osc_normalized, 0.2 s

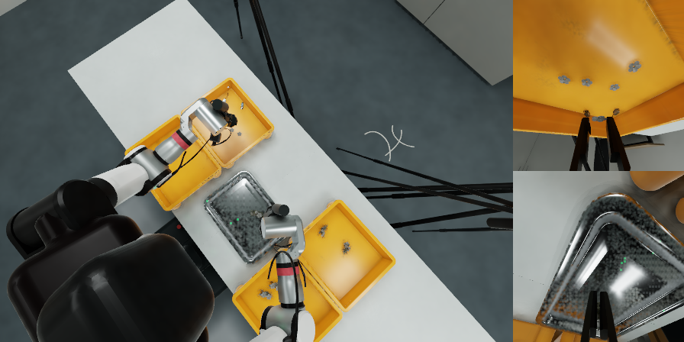R 317 -65 56, 0 0 -100, -86 -51 0, 3. L 452 383 87, 12 14 -98, -60 80 4, 18. Camera 301 -21 1019, 12 14 -98, 78 -63 0

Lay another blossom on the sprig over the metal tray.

[0.000, 0.000, 0.000, 0.000, 0.000, 0.000, 1.00, 0.006, -0.552, 0.023, 0.023, 0.034, -0.566, 0.49]
